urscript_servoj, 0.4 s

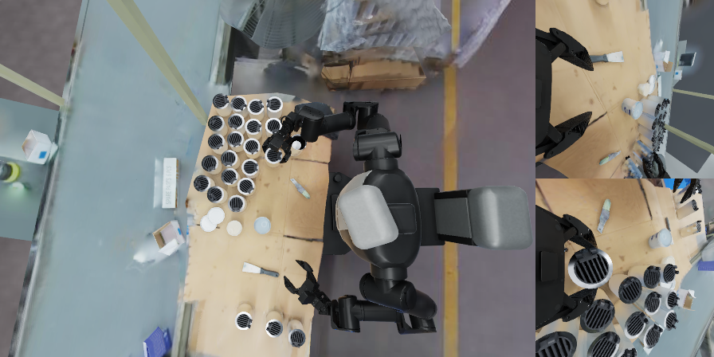R joints 19 -34 -11 -133 21 51 76, 340 -285 175, 31 43 -85, 82 -57 1, 83. L joints 48 22 22 -132 15 30 -42, 273 246 140, 58 -56 -59, -58 -79 19, 92. Camera 370 -29 1425, 0 -12 -99, -100 2 0
servoj([0.3276, -0.5891, -0.1851, -2.3190, 0.3596, 0.8864, 1.3218]) # right
rq_move(26) # right
servoj([0.8412, 0.3863, 0.3827, -2.3043, 0.2698, 0.5247, -0.7378]) # left
rq_move(1) # left

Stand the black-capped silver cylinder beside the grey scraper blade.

servoj([0.1764, -0.7181, 0.1799, -2.3584, 0.3695, 0.7374, 1.3880]) # right
rq_move(66) # right
rq_move(0) # left
